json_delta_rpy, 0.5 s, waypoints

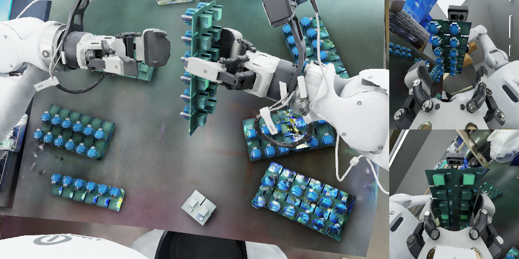R 399 -104 336, 35 93 7, 67 -20 -72, 100. L 394 -34 332, -16 -99 6, -62 15 77, 103. Camera 146 -200 843, 25 18 -95, 5 -98 -17

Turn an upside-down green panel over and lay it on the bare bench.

{"right": {"position": {"x": -4.3, "y": 1.2, "z": 17.5}, "rotation": {"roll": 6.1, "pitch": 2.1, "yaw": -3.6}, "grip": 0.49}, "left": {"position": {"x": 0.2, "y": 0.4, "z": -0.2}, "rotation": {"roll": 0.1, "pitch": 0.0, "yaw": 0.1}}}
